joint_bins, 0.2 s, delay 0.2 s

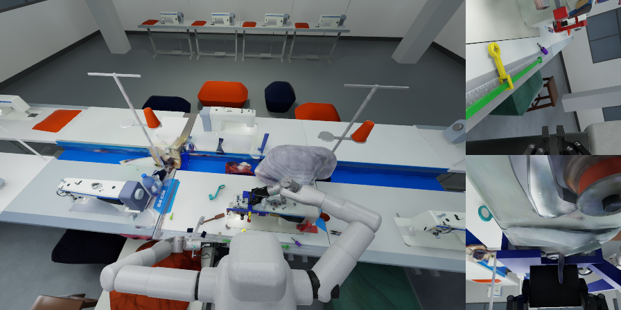R joints 112 46 -115 -101 -102 -24 -38, 418 -31 263, 7 70 -71, -99 11 1, 56. L joints -50 85 104 -112 -102 19 -48, 202 125 113, 4 -97 -22, -24 -23 94, 9. Camera -42 72 1210, 64 0 -77, -1 -100 -1

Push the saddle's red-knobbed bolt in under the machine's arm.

128 128 128 128 128 128 128 155 146 114 115 125 121 111 140 30
